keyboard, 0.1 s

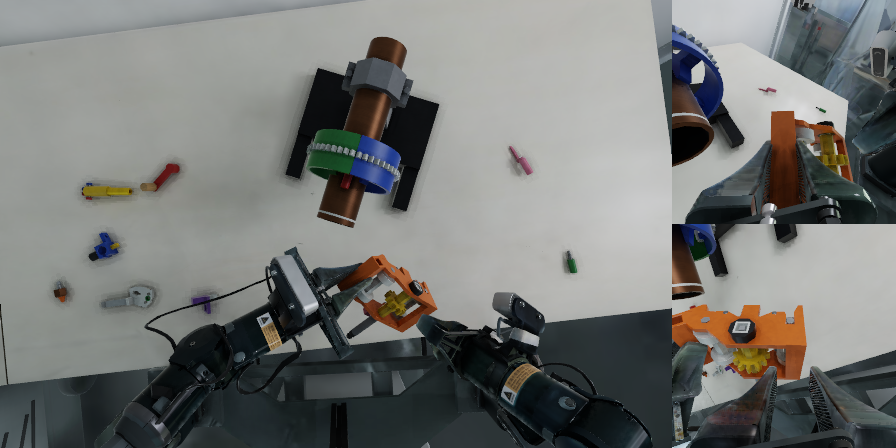R 139 509 -141, -47 85 25, 72 53 -45, 30. L 28 496 -65, 85 33 41, 51 -35 -78, 20. Camera 696, -1 100 2, 100 1 0

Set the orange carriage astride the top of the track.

R> x1 L> a10 f3 w1 q1 j1 x20
